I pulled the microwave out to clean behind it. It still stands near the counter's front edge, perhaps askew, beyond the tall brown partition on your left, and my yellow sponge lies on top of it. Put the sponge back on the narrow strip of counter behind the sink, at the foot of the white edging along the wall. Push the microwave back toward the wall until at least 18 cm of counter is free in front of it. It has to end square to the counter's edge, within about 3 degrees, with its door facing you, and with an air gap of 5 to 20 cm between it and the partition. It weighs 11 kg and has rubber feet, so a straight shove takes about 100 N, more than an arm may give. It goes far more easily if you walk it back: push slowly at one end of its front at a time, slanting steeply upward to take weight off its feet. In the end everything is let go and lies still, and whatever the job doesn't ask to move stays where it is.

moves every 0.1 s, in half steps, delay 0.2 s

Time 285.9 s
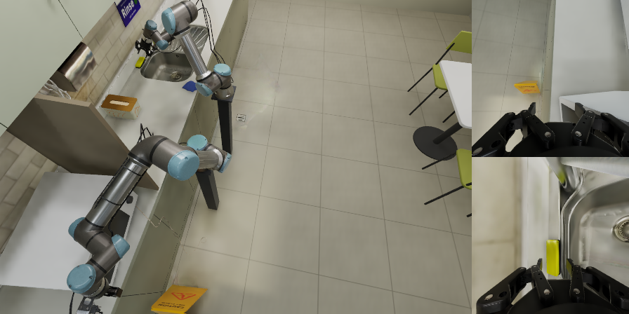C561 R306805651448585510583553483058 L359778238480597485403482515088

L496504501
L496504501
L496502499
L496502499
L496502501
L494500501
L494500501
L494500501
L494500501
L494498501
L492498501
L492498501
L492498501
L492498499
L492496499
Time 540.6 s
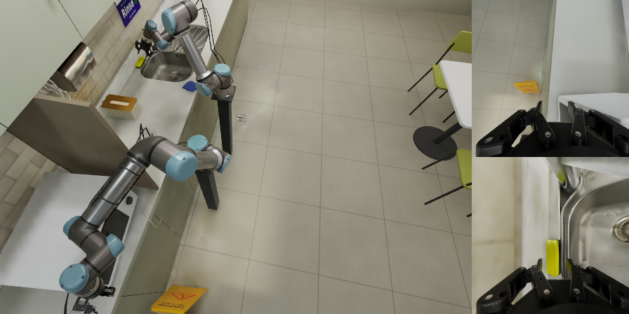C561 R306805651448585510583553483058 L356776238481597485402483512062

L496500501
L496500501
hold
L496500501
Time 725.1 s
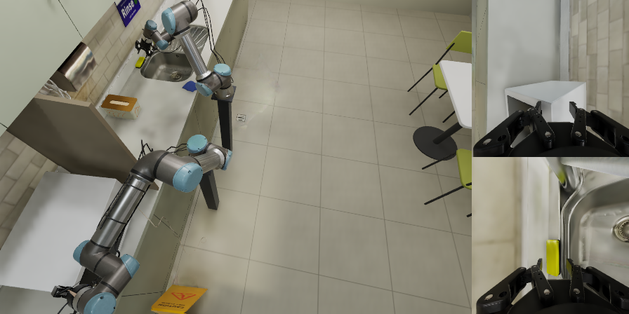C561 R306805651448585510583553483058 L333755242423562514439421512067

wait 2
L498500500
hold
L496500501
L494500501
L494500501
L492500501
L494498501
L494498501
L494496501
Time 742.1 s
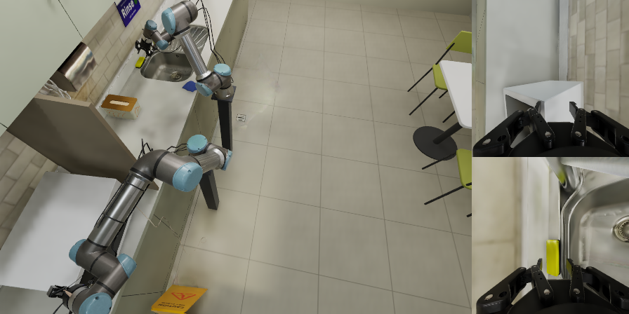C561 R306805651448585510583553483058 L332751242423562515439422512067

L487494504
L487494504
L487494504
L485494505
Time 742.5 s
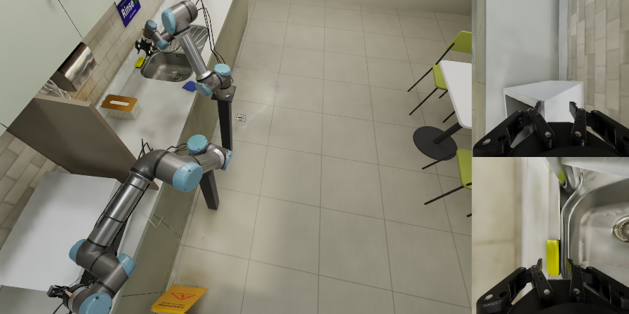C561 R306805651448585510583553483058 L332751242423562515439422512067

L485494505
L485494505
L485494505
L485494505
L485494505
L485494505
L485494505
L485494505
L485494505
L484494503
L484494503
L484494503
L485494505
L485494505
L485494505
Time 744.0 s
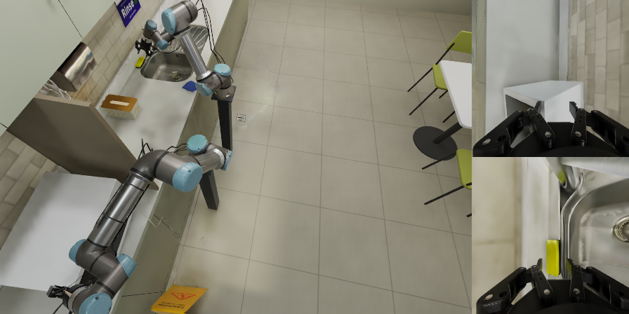C561 R306805651448585510583553483058 L332751242423562515439422511067

L484494503
L484494503
L485494505
L485494505
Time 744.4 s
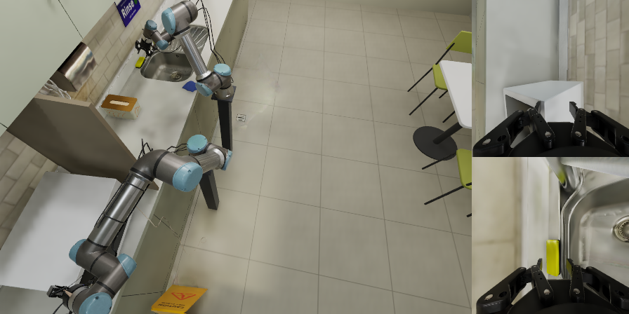C561 R306805651448585510583553483058 L332751242423562515439422512067

L485494505
L484494503
L482494503
L482494503
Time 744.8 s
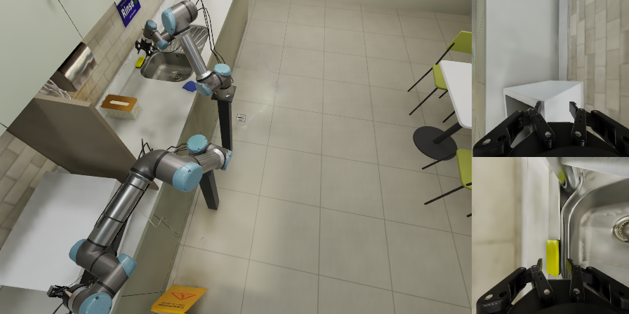C561 R306805651448585510583553483058 L332751242423562515439422512067

L483494505
L483492505
L483492505
L482492503
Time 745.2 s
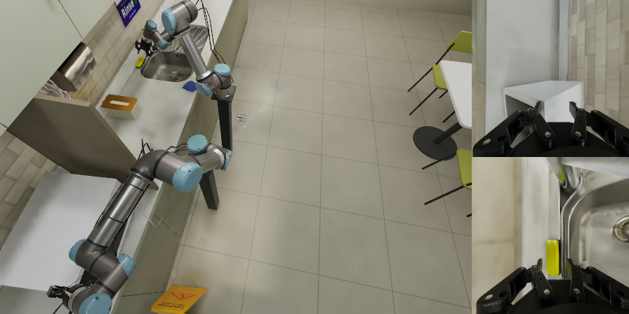C561 R306805651448585510583553483058 L332751242423562515439422512067

L482492503
L483492505
L483494505
L500500500500500500500
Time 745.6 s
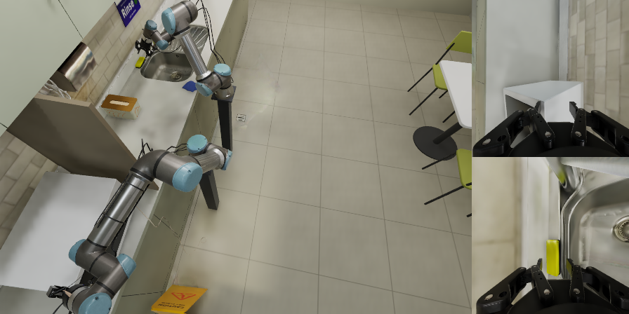C561 R306805651448585510583553483058 L332750242423562515439422511067

L500500500
hold
hold
hold
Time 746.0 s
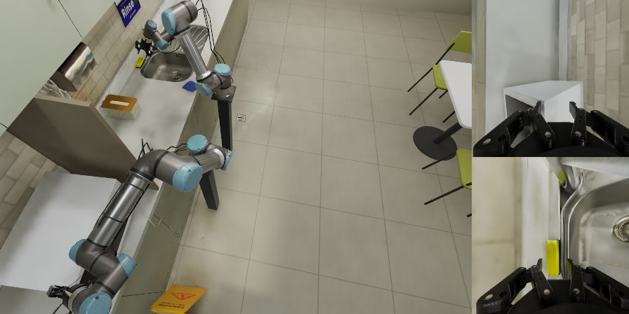C561 R306805651448585510583553483058 L332750242423562515439422512067

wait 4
L502500500
L504500499
L506500499
L506502499500502502500
L504504499
L504502499
L504504497
L504504497
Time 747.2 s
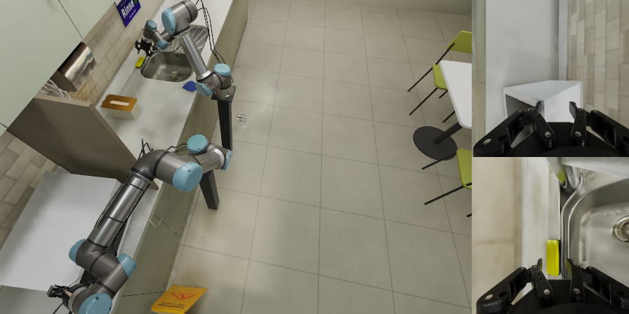C561 R306805651448585510583553483058 L333750242423562515439422512067

L504504497
L502502498
hold
hold
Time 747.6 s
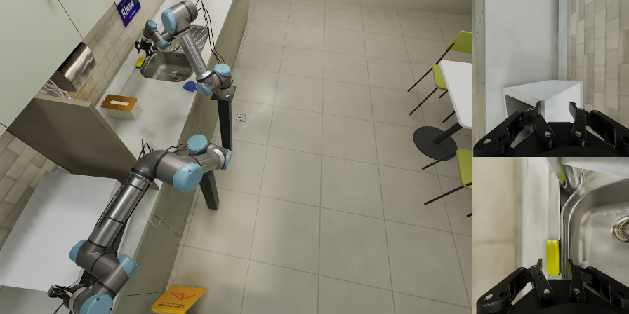C561 R306805651448585510583553483058 L333750242423562515439421512067

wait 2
L498500500
L496500501
L496500501
L494500501
L494500501
L494500501
L494498501
L494498503
L494498503
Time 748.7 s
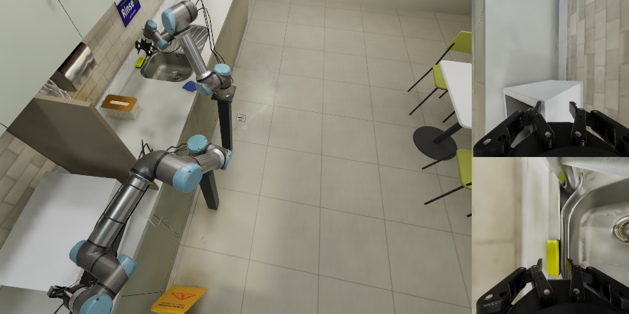C561 R306805651448585510583553483058 L332751242423562515439421512067

L494498503
L492496503
L492496503
L491496506
L491496506
L491494506
L489494506
L489494506
L489494506
L489494506
L489494506
L489494506
L489494506
L489494506
L489494506
L489494506
L489494506
L489494506
L489494506
L489494506
L489494506
L489494506
L489492506
L487492506
L487492506
L487492506
L487490506
L487490506
L485490507
L485490507
L485488507
L485488507
L485488507
L485488507
L485488507
L485488507
L485488507
L485488507
L485488507
L485488507
L485488507
L485488507
L483488507
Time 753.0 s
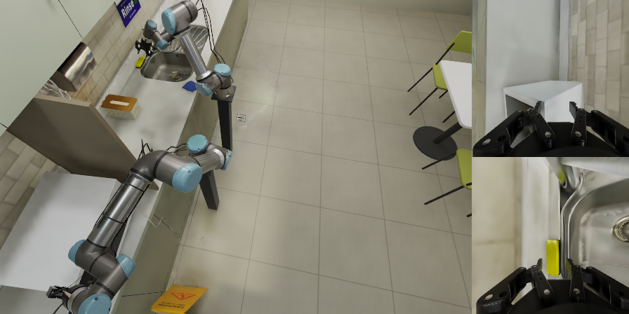C561 R306805651448585510583553483058 L332751242423563515438422511067

L485488507
L485488507
L485488507
L485488507
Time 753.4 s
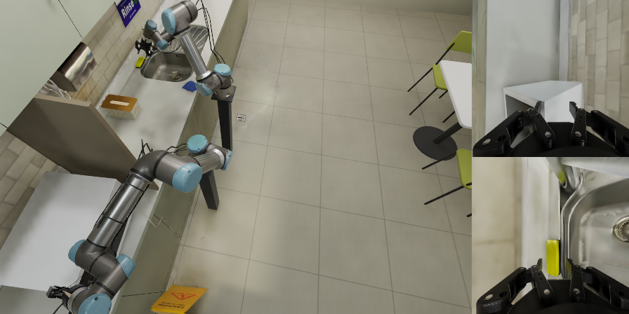C561 R306805651448585510583553483058 L332751242423563515438422511067

L483488507
L483486507
L483486507
L481486508
L500500500500500500500
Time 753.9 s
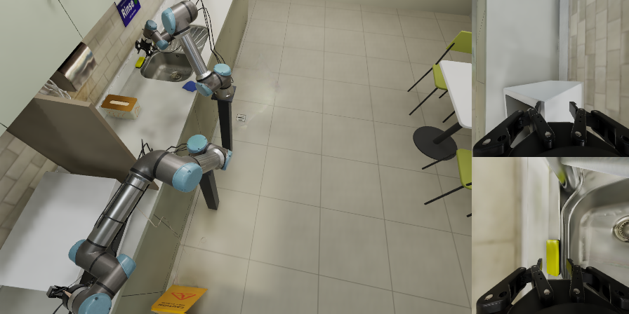C561 R306805651448585510583553483058 L332751242423563515438422511067

hold
L502500500
L504500501
L504500501
L512506498
L512506498
L512506498
L508504499
L506502501
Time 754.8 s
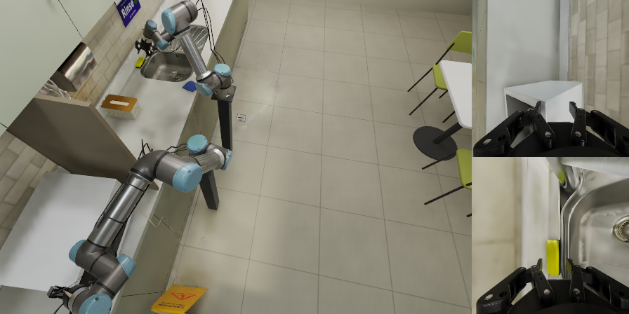C561 R306805651448585510583553483058 L333751242423563515438422511067

hold
L504502501
L506500499500498498500
L506502499499496496500
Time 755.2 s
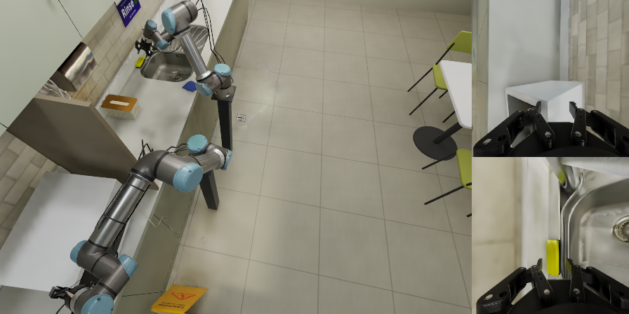C561 R306805651448585510583553483058 L334752241423563515438422511067

L506504499499496494500
L504506497499494494500
L502506498499494492492
L500506498499494492492
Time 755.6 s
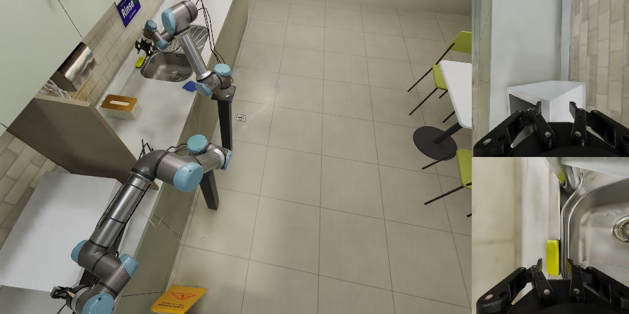C561 R306805651448585510583553483058 L335753241424564514437423510067

L498506498497496492492
L498504498497496494490
L498504500497496494495
L498504500497496494500
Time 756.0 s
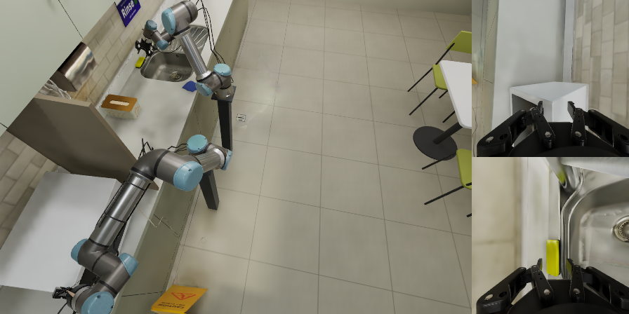C561 R306805651448585510583553483058 L335754241426566512435425509059

L500504500499496494500
L500504498499496494500
hold
L498502498
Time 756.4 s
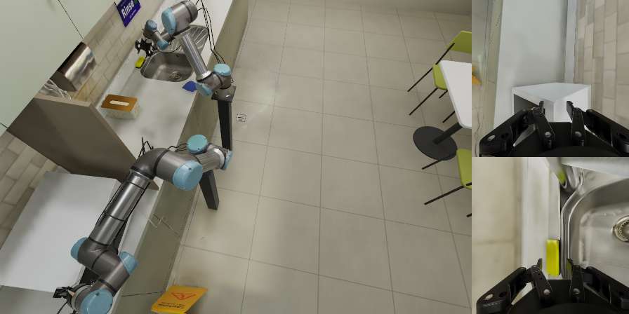C561 R306805651448585510583553483058 L336755241427568510433426509055

L498502500499496496500
L498504500499496496500
L498504500497496494500
L498502500497496496500
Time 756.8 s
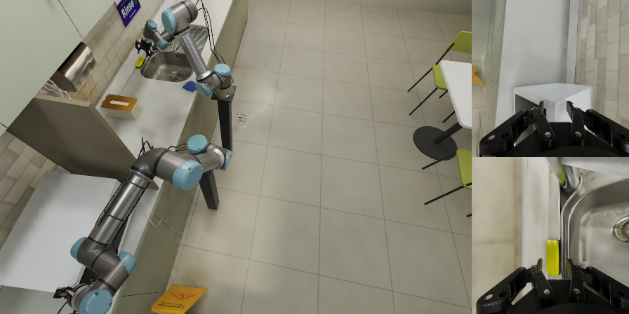C561 R306805651448585510583553483058 L336756241428569510431428508055

hold
hold
L496496501
L496496501
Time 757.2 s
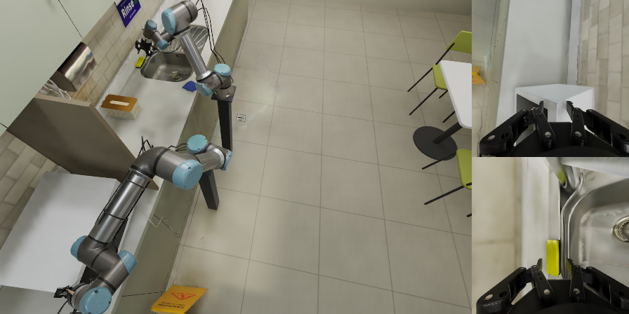C561 R306805651448585510583553483058 L336757240429570508430429507055

L496496501
L498496500
L498498500
hold
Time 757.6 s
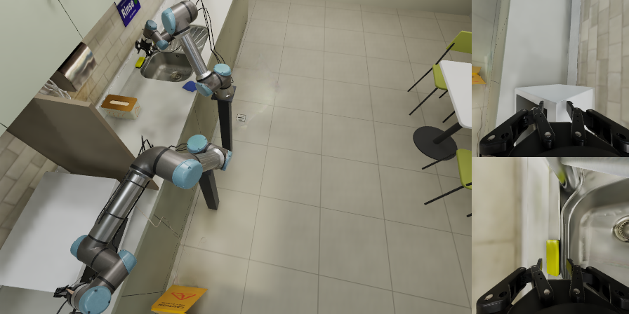C561 R306805651448585510583553483058 L336756241429570507430429507055

hold
L500500498500500500491
L500502498500500500491
L498502498500500500486
L498504498500500500486
L498504500500500500489
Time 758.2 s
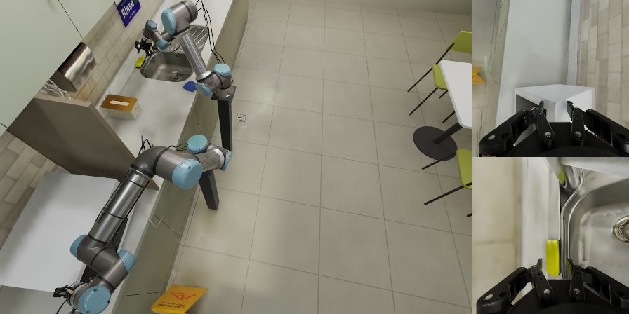C561 R306805651448585510583553483058 L335756241429570507430429507055

L498504500502500500490
L498506500502500500495
L500506500502500498495
L500506500
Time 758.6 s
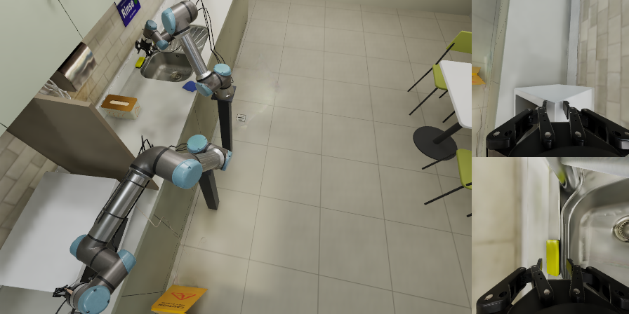C561 R306805651448585510583553483058 L335756241429570507430429507039

hold
hold
hold
hold
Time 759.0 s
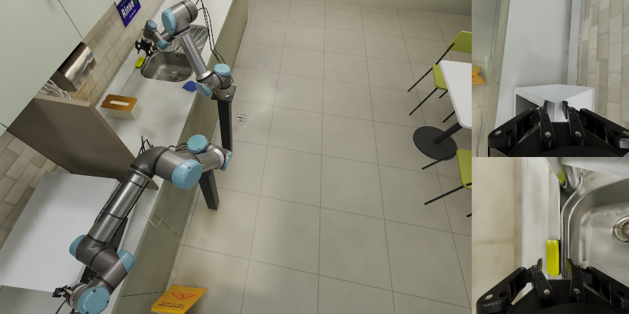C561 R306805651448585510583553483058 L335756241430571508430429507037

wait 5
L500504500500500500490
L500504500500500500490
L500504500500500500490
hold
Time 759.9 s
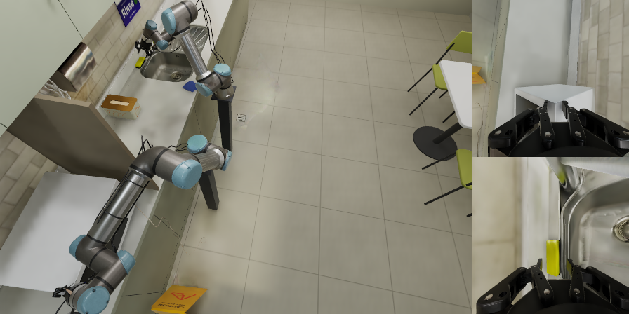C561 R306805651448585510583553483058 L335756241430571508429429507037

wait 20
L500502500
L498502500
hold
L496500503
L496500503
L496500503
L494498503
L494498503
L494498503
L492498503
L493496505
L491496506
L491496506
L491494506
L489494506
L489494506
L489494506
L489494506
L489494506
L489494506
L489494506
L489494506
L489494506
L489494506
L489494506
L489494506
L489494506
L489494506
L489494506
L489494506
L489492508
L487492508
L487492508
L487490508
L485490509
L485490509
L485490509
L485488509
L483488509
L483488509
L483488509
L483488509
L483488509
L483488509
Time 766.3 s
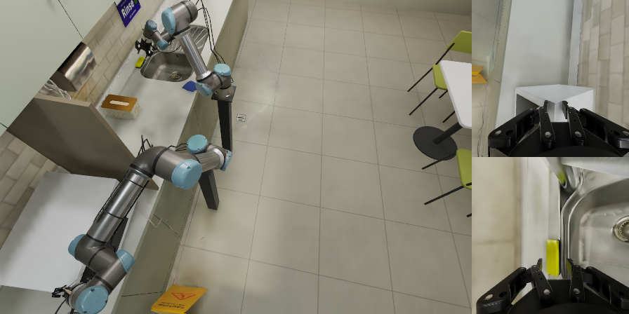C561 R306805651448585510583553483058 L335756241431572507429430506036

L483488509
L483488509
L483488509
L483488509
L483488509
L483488509
L483488509
L483488509
L483488509
L483488509
L483488509
L483486509
L481486510
L481486510
L481486510
L481486510
L481486510
L481486510
L481486510
L479486510
L479486510
L479486510
L479486510
L479486510
L479486510
L479486510
L479486510
L479486510
L479486510
L479486510
L479486510
L479486510
L479486510
L479486510
L479486510
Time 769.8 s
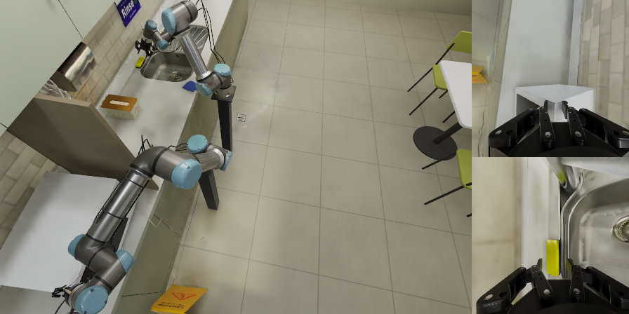C561 R306805651448585510583553483058 L335756241431572507428430506035

L479486510
L479484510
L479484510
L479484510
L480484512
L480484512
L478484512
L478484512
L478484512
L500500500500500500490
L500500500500500500467
L500500500500500500468
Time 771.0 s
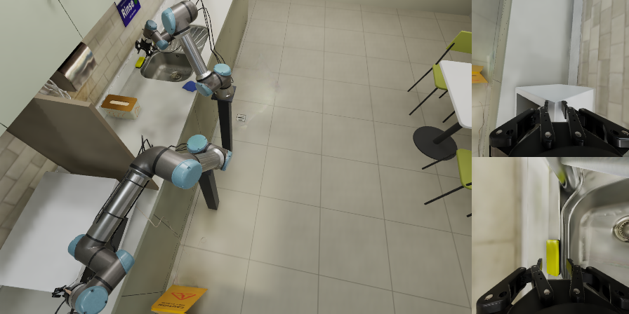C561 R306805651448585510583553483058 L335756241431572508428430506033

L500500500500500500468
L500500500500500500540
L498500500500500500540
L498500500500500500540
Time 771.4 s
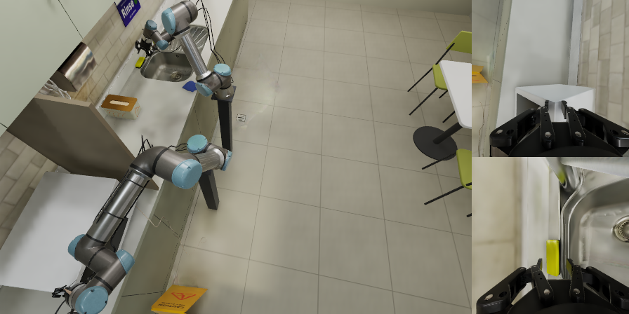C561 R306805651448585510583553483058 L336756241431572508428430506032

L498500500500500500540
L500500500500500500540
L500498500500500500532
L500498500500500500517
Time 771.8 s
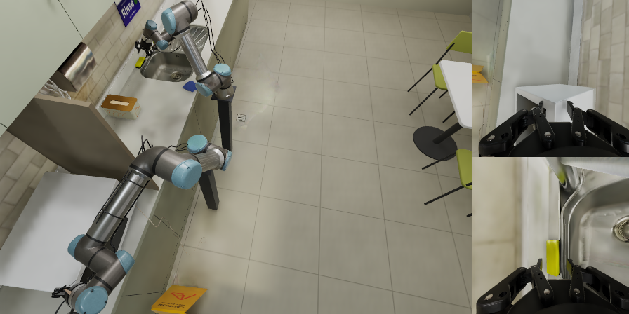C561 R306805651448585510583553483058 L335756241431572508428431506064

L500498500500500500516
L500498500500500500510
hold
hold
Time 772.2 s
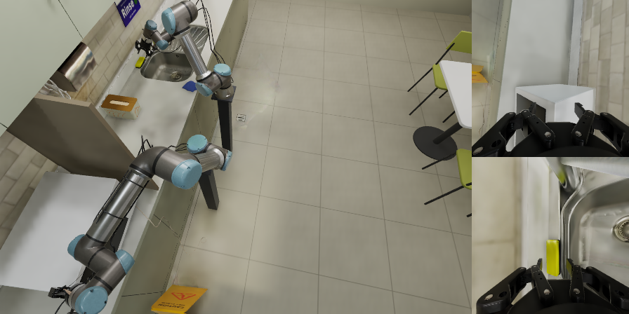C561 R306805651448585510583553483058 L335756241431572508428431506087

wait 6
L508492499
L514486499
L522478498
L528472497
L530468497
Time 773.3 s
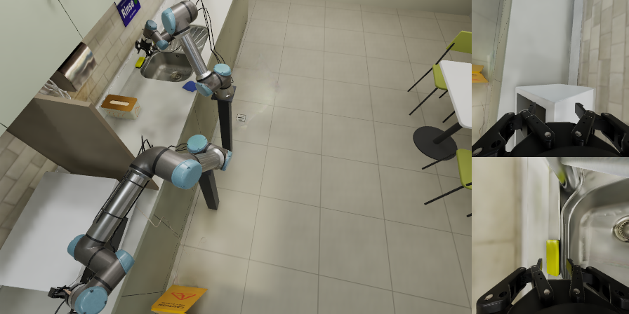C561 R306805651448585510583553483058 L336756241431572508428431506088

L530466497
L530466497
L530466497
L530466497
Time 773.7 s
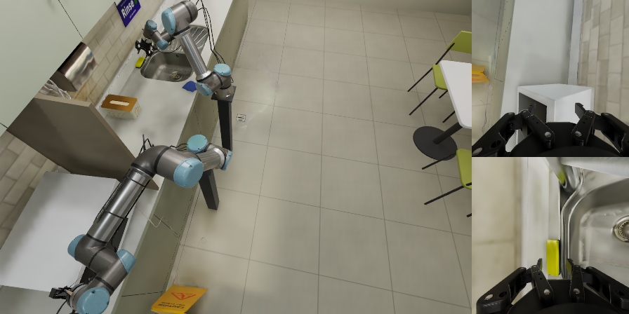C561 R306805651448585510583553483058 L339752240431572508428431506088

L530466497
L524474498
L516480499
L510486500
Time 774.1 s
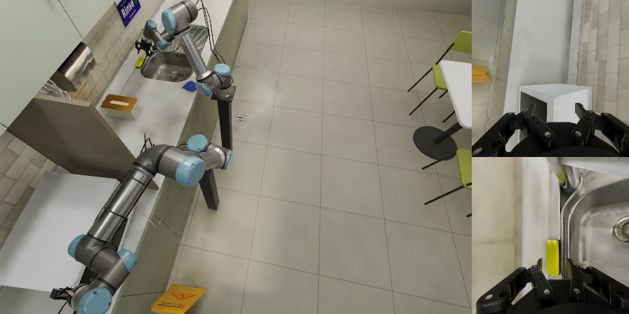C561 R306805651448585510583553483058 L342749240431572508428431506088

L506492499
L504494499
L502496500
hold
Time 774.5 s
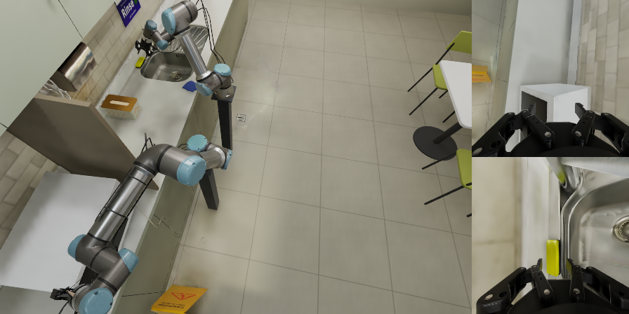C561 R306805651448585510583553483058 L344747240431572508428431506088

hold
hold
hold
hold
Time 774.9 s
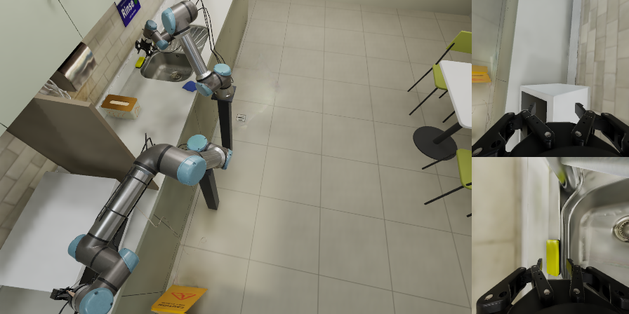C561 R306805651448585510583553483058 L344747240431572508428431506088

R498502513506502497486
R496504523511502496486
R494506534515502493471
R491508542519500492471
R492508544521500492466
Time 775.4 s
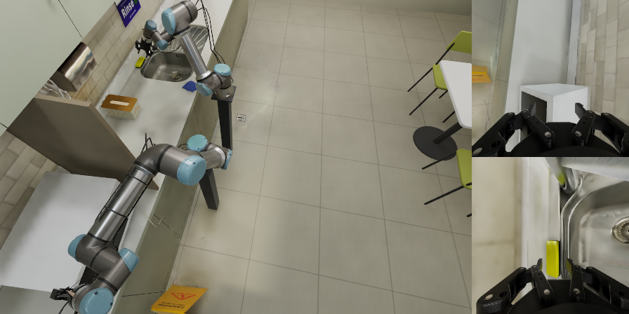C561 R306806652449585512584553484054 L344747240431572508428430506088

R492508546521500492470
R492508546521500492466
R491508548521500492471
R491508548521500492480
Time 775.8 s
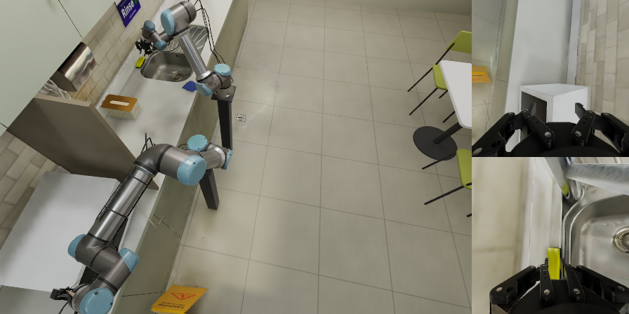C561 R305807657452585519585551488025 L344747240431572508428430506088

R491510548523500492485
R491510548523500494495
R490510547523500494500
R490508547523500494500
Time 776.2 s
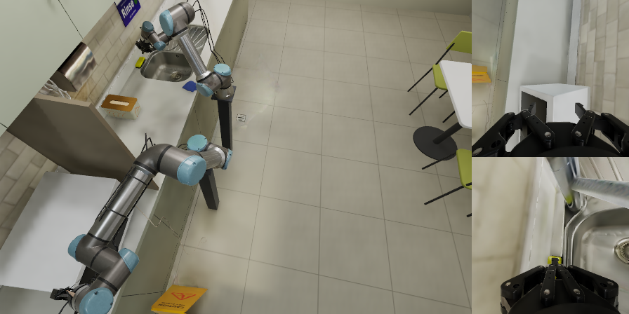C561 R305808663454585526587549492001 L344747240431572508428430506088

R490508547521500492500
R491514540517500493500
R490520532515500495500
R488528523509500496500
